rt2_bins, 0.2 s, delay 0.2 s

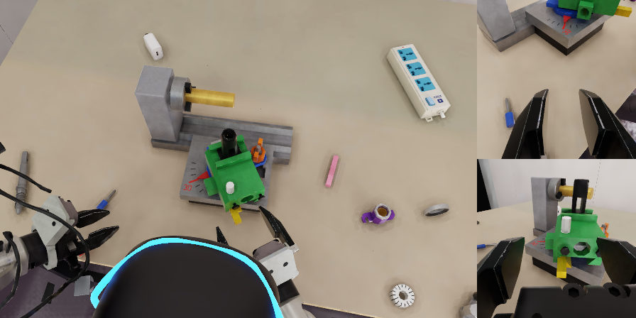R 229 10 132, 73 69 -1, 69 -73 0, 70. L 182 225 92, 70 -53 -48, -60 -80 2, 29. Camera 46 -38 710, 44 13 -89, 28 -96 0

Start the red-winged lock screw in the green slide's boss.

0 128 128 128 128 128 128 36 118 138 123 127 128 132 166
